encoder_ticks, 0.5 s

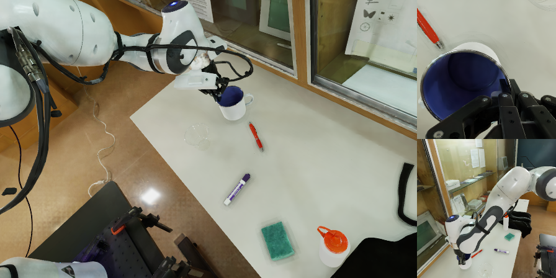R joints 12 47 4 -92 -6 139 -13, 667 183 113, 1 -1 -100, -51 86 -1, 6. Camera 388 -391 714, 18 61 -78, 70 -63 -33
2179,2579,2097,1000,1985,3630,1901,6

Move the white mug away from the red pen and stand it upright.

2176,2568,2101,991,1989,3624,1903,0
